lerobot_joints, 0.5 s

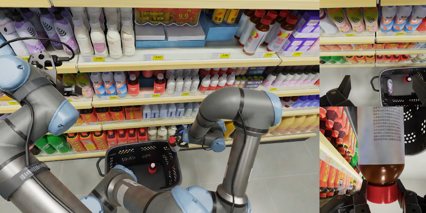R joints -104 -132 -131 -27 147 60, 383 -204 -455, 1 86 -51, -100 -3 -7, 41. L joints -44 -54 -110 -85 69 41, 376 265 48, 49 0 -87, 0 -100 0, 87. Camera -80 5 619, 55 -12 -82, -11 -99 7
{"right_j1.pos": -104.3, "right_j2.pos": -132.2, "right_j3.pos": -131.0, "right_j4.pos": -27.4, "right_j5.pos": 146.6, "right_j6.pos": 60.4, "right_grip.pos": 47, "left_j1.pos": -44.1, "left_j2.pos": -53.6, "left_j3.pos": -109.7, "left_j4.pos": -84.9, "left_j5.pos": 69.5, "left_j6.pos": 41.2, "left_grip.pos": 99}

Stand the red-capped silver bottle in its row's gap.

{"right_j1.pos": -114.7, "right_j2.pos": -117.8, "right_j3.pos": -132.7, "right_j4.pos": -28.5, "right_j5.pos": 152.1, "right_j6.pos": 73.6, "right_grip.pos": 2, "left_j1.pos": -44.1, "left_j2.pos": -53.6, "left_j3.pos": -109.7, "left_j4.pos": -84.9, "left_j5.pos": 69.5, "left_j6.pos": 41.2, "left_grip.pos": 99}
